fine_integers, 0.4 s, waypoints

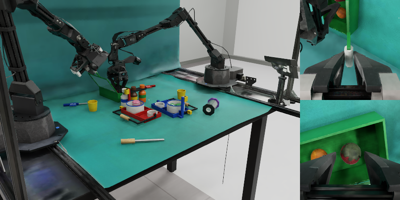R 207 0 38, -10 0 -99, -98 17 10, 43. L 213 123 150, 35 -52 -78, -7 82 -57, 11. Camera -876 703 463, 72 -60 -35, -64 -77 0
20691,6,3762,19679,-23451,-1027,4338,21266,12267,15047,-2492,26902,-8316,1117

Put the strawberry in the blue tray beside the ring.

20462,318,2545,19806,-23558,-1141,4340,21264,12287,15075,-2454,26895,-8325,0
